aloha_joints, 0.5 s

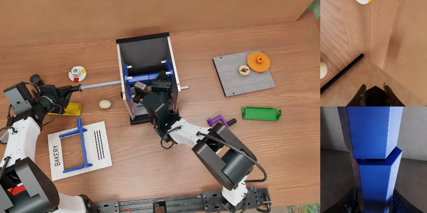R joints 38 111 54 39 48 -78, 452 -50 161, 96 -19 -19, 19 0 98, 29. L joints 22 98 62 -13 42 -76, 432 300 158, 69 -44 -57, 65 6 75, 18. Camera 54 -9 947, 34 -2 -94, -9 -100 -1
[0.380, 1.705, 1.086, -0.235, 0.728, -1.320, 0.20, 0.666, 1.943, 0.945, 0.686, 0.845, -1.368, 0.31]

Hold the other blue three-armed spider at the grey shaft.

[0.380, 1.705, 1.086, -0.235, 0.728, -1.320, 0.12, 0.661, 1.952, 0.954, 0.681, 0.838, -1.377, 0.00]
